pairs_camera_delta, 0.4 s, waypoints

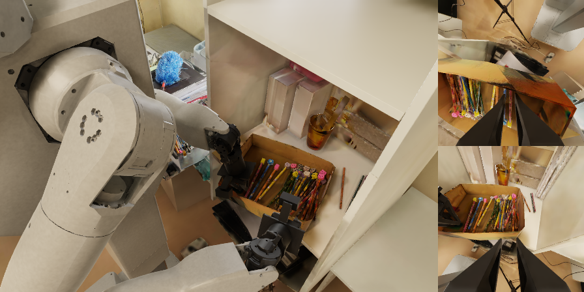R 185 192 791, 47 -19 86, 86 31 -40, 26. L 77 130 955, 28 72 64, -86 -10 50, 18. Camera 1053, 0 -68 -73

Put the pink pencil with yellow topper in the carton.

R: rotation rx=-0.1 ry=+0.0 rz=+0.0 grip=+1 | L: position x=-6 y=-53 z=-61 rotation rx=-0.5 ry=+0.8 rz=-0.8 grip=+1
